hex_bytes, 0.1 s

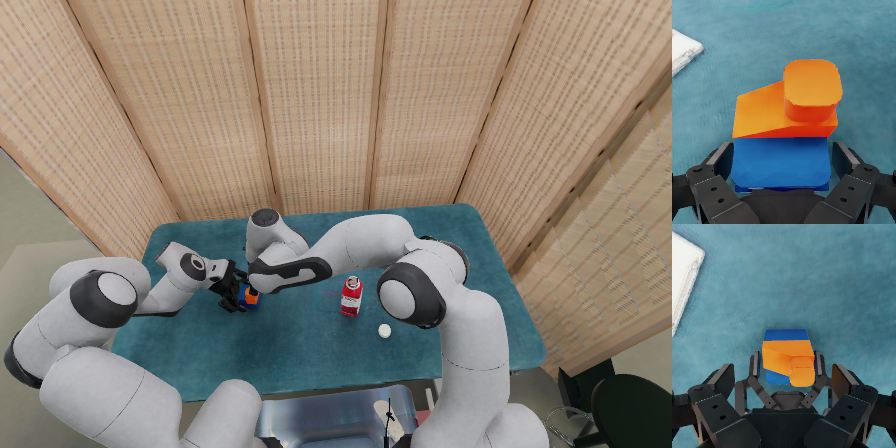R -248 952 565, -22 98 1, -10 -1 -99, 85. L -299 1061 563, 64 77 -6, -10 0 -100, 85. Camera 1083, 0 76 65, 100 -1 0

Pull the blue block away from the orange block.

800800800800800800000800800800800800800000
